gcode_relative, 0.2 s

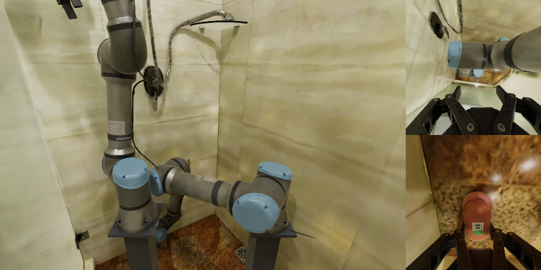R 198 396 29, -18 22 -96, -79 -62 0, 53. L 41 357 1245, 6 -28 -96, -74 -66 15, 87. Camera -564 5 1112, 94 -1 -35, 0 -100 1

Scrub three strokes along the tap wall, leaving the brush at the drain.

T1 G91 G1 X5.7 Y-10.3 Z0.4 A-1.6 B-1.4 C0.0 S12.9
